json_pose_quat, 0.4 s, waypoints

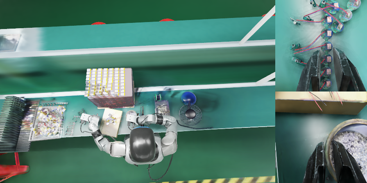R 197 89 48, 14 65 -74, 98 -21 1, 10. L 220 398 12, 13 44 -89, 95 -30 0, 14. Camera 17 19 1101, 37 0 -93, -4 -100 -2
{"right": {"position": [0.197, 0.089, 0.048], "rotation": [0.223, -0.724, -0.590, -0.280], "gripper": 0.010}, "left": {"position": [0.220, 0.398, 0.012], "rotation": [0.142, -0.783, -0.576, -0.190], "gripper": 0.014}}

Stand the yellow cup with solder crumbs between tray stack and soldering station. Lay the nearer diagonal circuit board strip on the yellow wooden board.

{"right": {"position": [0.195, 0.086, 0.067], "rotation": [0.222, -0.725, -0.591, -0.277], "gripper": 0.000}, "left": {"position": [0.209, 0.391, 0.022], "rotation": [0.139, -0.795, -0.558, -0.190], "gripper": 0.010}}
